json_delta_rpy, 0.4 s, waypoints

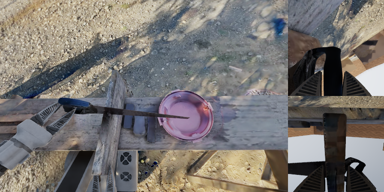R 273 -186 111, 99 6 13, -6 100 1, 47. L 507 -50 264, 85 -36 -38, 51 74 44, 45. Camera 329 -384 746, 42 4 -90, 1 -100 -4

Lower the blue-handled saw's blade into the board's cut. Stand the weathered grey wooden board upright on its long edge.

{"right": {"position": {"x": 2.0, "y": -2.1, "z": 1.0}, "rotation": {"roll": 0.3, "pitch": -0.2, "yaw": -0.3}, "grip": 0.18}, "left": {"position": {"x": 1.6, "y": 0.9, "z": -5.8}, "rotation": {"roll": 0.0, "pitch": -0.1, "yaw": 0.1}, "grip": 0.18}}
